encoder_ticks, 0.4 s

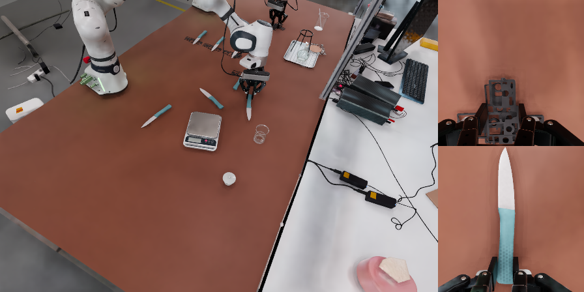R joints 50 52 -28 -88 15 133 89, 636 -231 24, 8 -17 -98, -93 -38 -1, 23. L joints 25 23 -18 -137 16 159 97, 497 575 17, 2 -2 -100, -97 23 -2, 44. Camera 866 -1163 848, -21 55 -81, 88 46 8
2623,2635,1729,1047,2219,3566,3063,23,2328,2306,1844,492,2231,3858,3152,44

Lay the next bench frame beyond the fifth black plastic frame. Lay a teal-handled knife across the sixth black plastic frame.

2639,2524,1744,911,2180,3632,2903,0,2325,2219,1771,456,2207,3814,3172,5
